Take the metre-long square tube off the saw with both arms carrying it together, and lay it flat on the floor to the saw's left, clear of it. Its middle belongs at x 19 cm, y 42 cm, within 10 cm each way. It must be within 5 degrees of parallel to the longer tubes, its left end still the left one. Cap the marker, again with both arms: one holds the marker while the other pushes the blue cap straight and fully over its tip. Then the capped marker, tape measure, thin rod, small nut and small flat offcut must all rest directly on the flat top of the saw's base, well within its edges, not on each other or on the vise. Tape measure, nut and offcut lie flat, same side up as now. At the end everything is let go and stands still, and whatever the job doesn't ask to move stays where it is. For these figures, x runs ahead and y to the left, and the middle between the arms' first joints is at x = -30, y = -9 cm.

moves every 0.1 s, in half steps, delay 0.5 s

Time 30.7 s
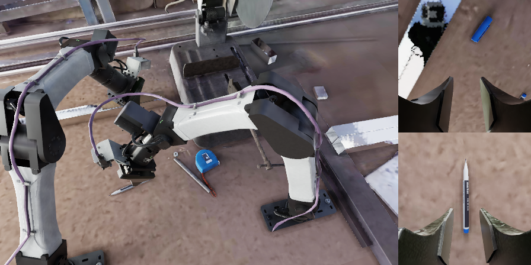C557 R449670323438572469456502590037 L450665381546587516570476432037

L548510500530548481500
L546494506530542481500
L545484508532538480500
L545482504530538479500
L543478501528534481500
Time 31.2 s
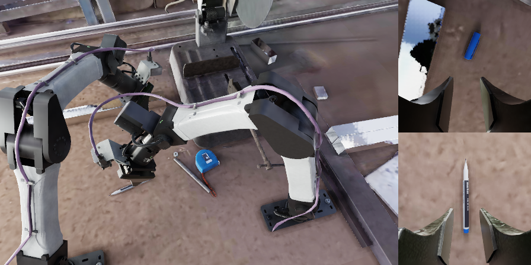C557 R449670323438572469456502590037 L455671381554583514550482416037

L542468505527530482500
L540464504525526482500
L536460503521520485500
L531460502516516486500
L529460501512512487500
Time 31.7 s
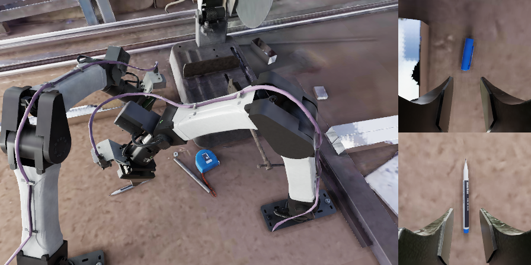C557 R449670323438572469456502590037 L458677381560579512532490406037

L527462499510510486500
L527462499507510487500
L523466498507508489500
L516478500504506493500
L508488500
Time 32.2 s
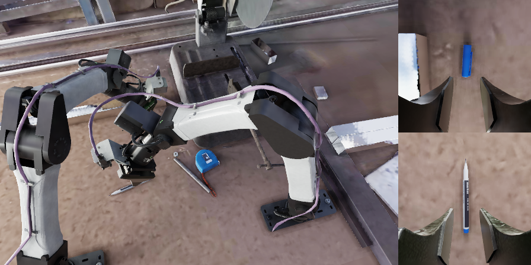C557 R449670323438572469456502590037 L460677382563576513525496403037

L501496502
hold
L499500504
L497500503
L499500504
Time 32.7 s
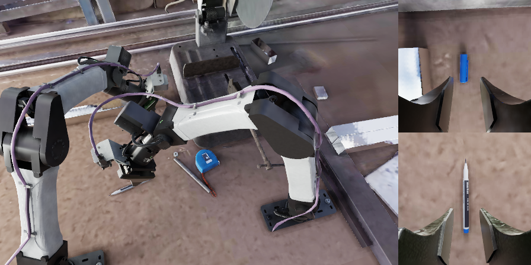C557 R449670323438572469456502590037 L463672381568572513521498402037

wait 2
L498504499
L497506497
L497506497
R498506499 L500512500
R498514499 L503516503
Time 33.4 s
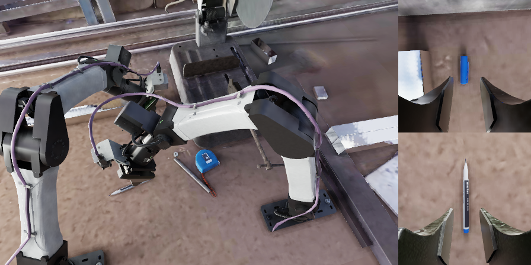C557 R449670323438572469456502590037 L464671382568572514521499402037

R497526497 L507526504
R497534497 L509534506
R495536497 L511542507
R497530497 L509542506
R499532496 L505550505
R503534495 L503556503495498503500
R506538493 L502562501493498502500
R506538491 L501564498493498502500
